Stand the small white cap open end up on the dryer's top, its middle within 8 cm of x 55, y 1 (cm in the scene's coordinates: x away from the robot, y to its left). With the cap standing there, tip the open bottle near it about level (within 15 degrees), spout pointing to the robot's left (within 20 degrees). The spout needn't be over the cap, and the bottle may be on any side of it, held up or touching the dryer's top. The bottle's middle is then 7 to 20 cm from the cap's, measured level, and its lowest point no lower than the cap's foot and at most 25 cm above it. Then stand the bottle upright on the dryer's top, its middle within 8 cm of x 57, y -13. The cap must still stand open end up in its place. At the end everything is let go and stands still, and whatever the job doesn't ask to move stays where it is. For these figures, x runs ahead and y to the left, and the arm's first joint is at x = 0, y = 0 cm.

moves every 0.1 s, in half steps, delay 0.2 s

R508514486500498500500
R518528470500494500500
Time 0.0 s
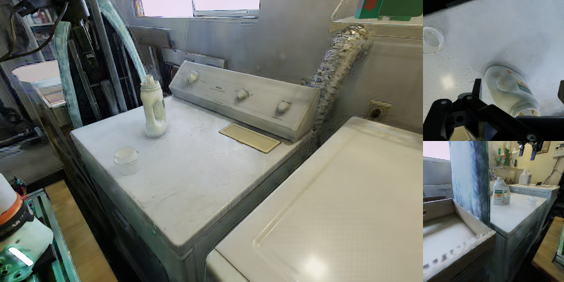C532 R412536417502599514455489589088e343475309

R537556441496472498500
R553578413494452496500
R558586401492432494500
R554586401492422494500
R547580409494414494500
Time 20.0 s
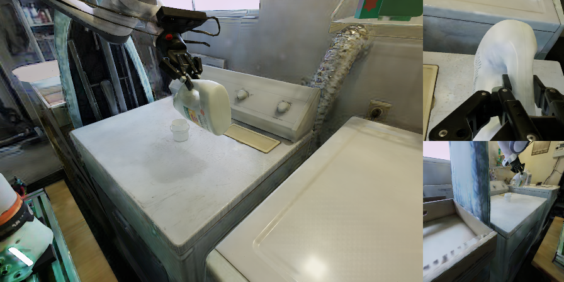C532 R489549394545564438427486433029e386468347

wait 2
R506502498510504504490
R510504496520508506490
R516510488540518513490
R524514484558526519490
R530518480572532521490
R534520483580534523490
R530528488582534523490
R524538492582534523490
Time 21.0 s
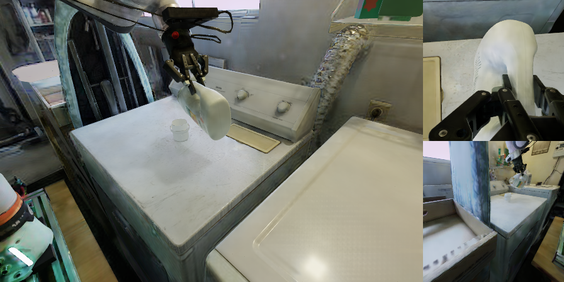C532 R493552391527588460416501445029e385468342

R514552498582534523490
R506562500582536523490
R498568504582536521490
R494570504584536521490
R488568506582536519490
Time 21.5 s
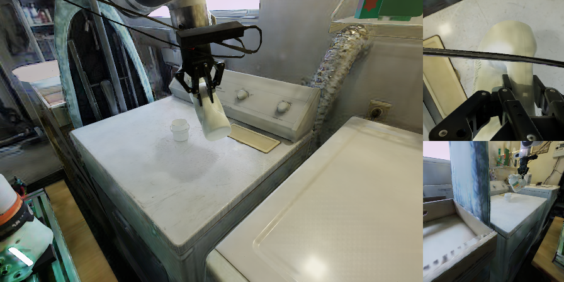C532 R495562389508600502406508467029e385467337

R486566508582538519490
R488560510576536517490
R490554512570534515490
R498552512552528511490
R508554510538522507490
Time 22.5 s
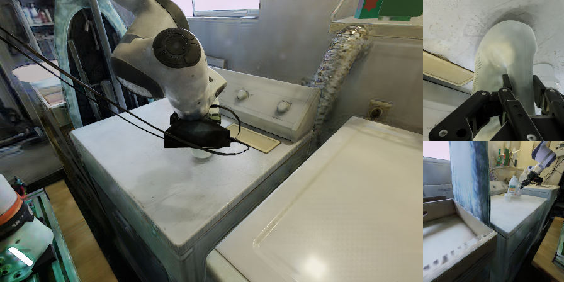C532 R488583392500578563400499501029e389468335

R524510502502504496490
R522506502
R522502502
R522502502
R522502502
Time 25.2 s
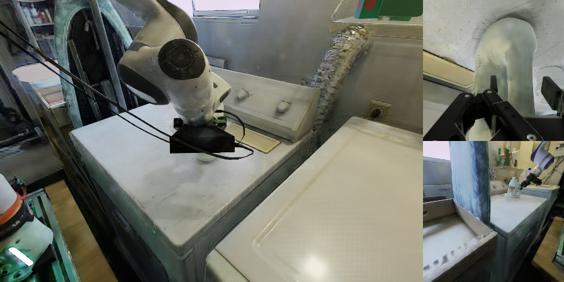C532 R492585392502577564400500503065e392468336

R491428436498498500513
R489418428
R489416428
R487434444
R487452458
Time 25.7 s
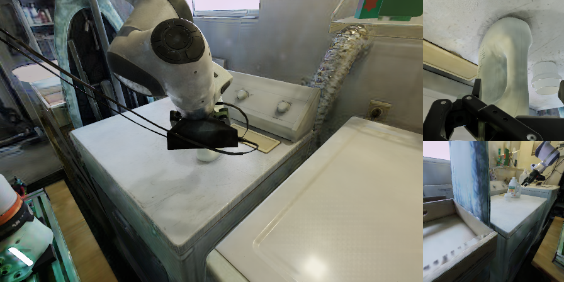C532 R492574383503576565400502502088e387467331

R488478474496502506500
R490494484494502506500
R492504490494502506500
R494506492494502506500
R494506492494502504500
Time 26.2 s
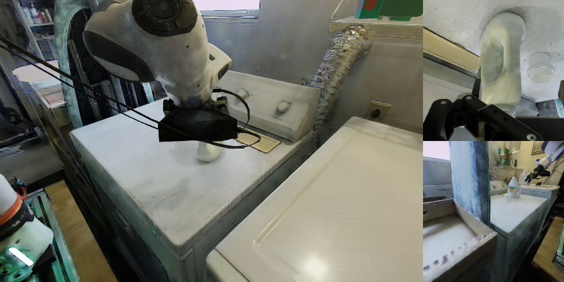C532 R491567379503575566400502502088e381466327

R494506492494502504500
R496504494
R496502496
hold
hold
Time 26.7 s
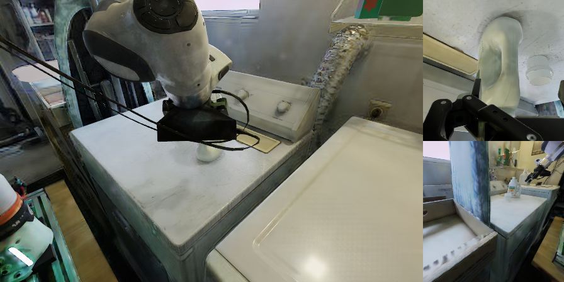C532 R491568378502577564400500503088e381466327

hold
hold
hold
hold
hold
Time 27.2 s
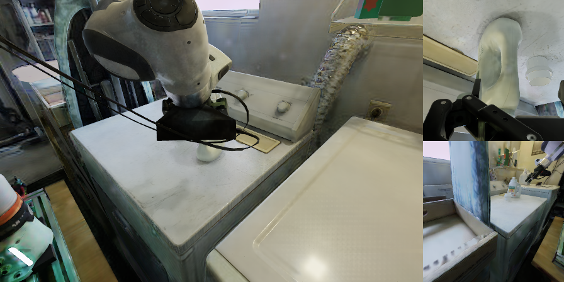C532 R491568378502577564400500503088e381466327

hold
hold
hold
hold
hold
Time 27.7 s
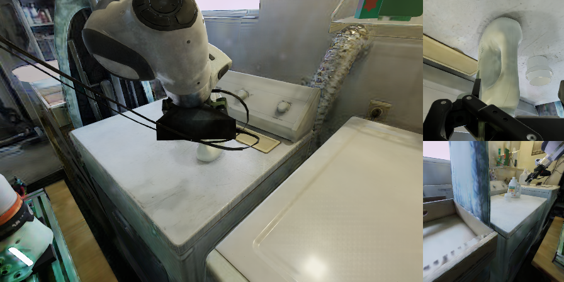C532 R491568378502577564400500503088e381466327

hold
hold
hold
hold
hold
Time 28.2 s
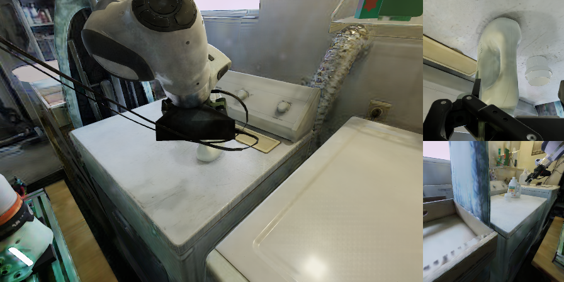C532 R490568378502577564400500503088e381466327

done
